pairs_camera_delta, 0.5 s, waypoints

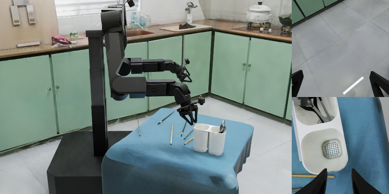R 235 124 1711, 37 93 4, -58 27 -77, 35. L 304 -135 2400, 82 49 29, 2 48 -88, 99. Base. Camera 856, 0 -94 -34

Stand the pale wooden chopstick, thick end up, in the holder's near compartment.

R: position x=-24 y=+0 z=+28 rotation rx=+8.3 ry=+11.5 rz=+11.9 grip=+1 | L: position x=+0 y=+0 z=+0 rotation rx=+0.0 ry=+0.0 rz=+0.0 | base forward=+0 left=+0 turn_left=+0.0
